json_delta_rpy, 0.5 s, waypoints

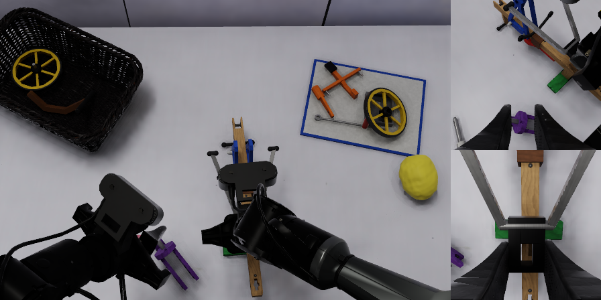R 254 -21 112, 27 3 -96, 11 -99 0, 26. L 232 117 200, 50 -40 -76, -62 -78 0, 18. Camera 28 14 931, 40 0 -92, 1 -100 0

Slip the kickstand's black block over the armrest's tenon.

{"right": {"position": {"x": -1.3, "y": -4.1, "z": -9.3}, "rotation": {"roll": -1.3, "pitch": 0.8, "yaw": -0.2}, "grip": 0.00}, "left": {"position": {"x": 0.0, "y": 0.1, "z": -0.2}}}
